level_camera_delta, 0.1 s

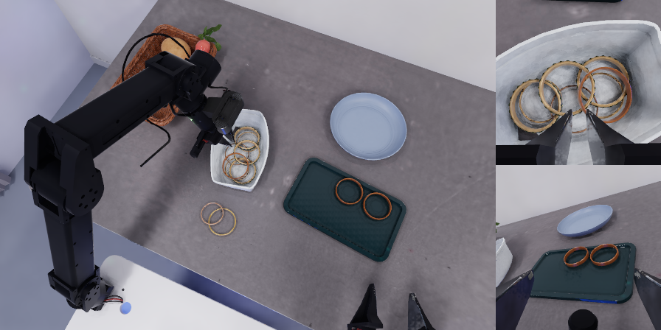R 262 646 -5, 13 18 97, 93 32 -18, 88. L -46 692 330, 46 87 -18, -43 4 -90, 12. Camera 784, 0 93 36, 100 0 0

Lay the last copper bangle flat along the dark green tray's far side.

L513515493502499500499
